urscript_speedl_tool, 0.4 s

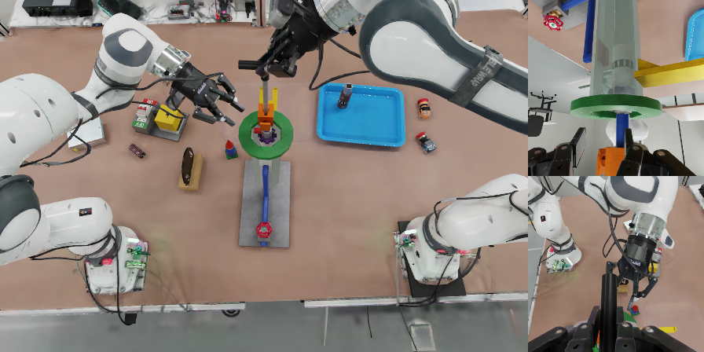R -8 518 439, -61 79 4, 6 0 100, 17. L -86 729 460, 78 47 -41, 47 0 88, 41. Camera 1120, -2 93 37, 100 2 0

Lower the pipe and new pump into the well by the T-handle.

speedl(in_tool([-0.044, 0.002, 0.062, 0.00, 0.00, 0.00]), a=5) # right
rq_move(255) # right
speedl(in_tool([0.000, 0.000, 0.000, 0.00, 0.00, 0.00]), a=5) # left
rq_move(132) # left
